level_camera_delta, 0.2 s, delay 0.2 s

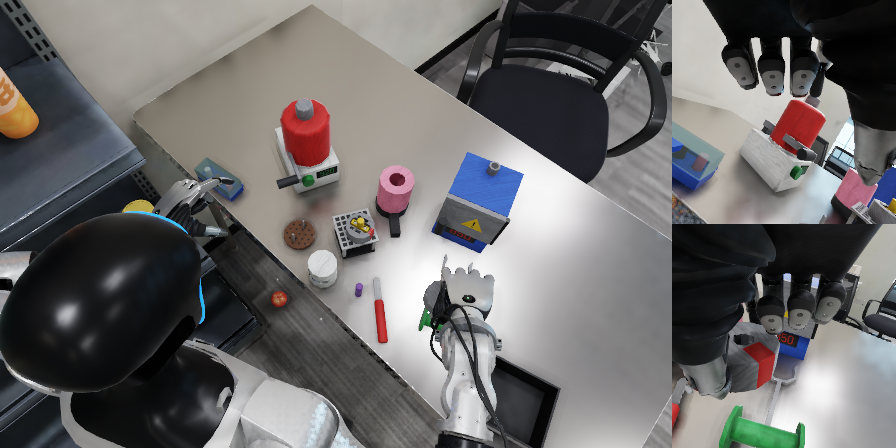R 169 651 195, -25 96 10, -36 0 -93, 50, tips 7 -71 140, 7 -140 137, 15 -88 86, 26 -92 78, 38 -100 70. L -193 644 353, 85 52 9, 14 -39 91, 71, tips -4 61 132, -4 156 129, 11 95 81, 26 99 78, 41 102 69. Camera 781, 0 89 45, 100 0 0

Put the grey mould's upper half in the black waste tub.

R546507442501514500485t500500500l500500500 L500500500500500500503t500500500i500499500
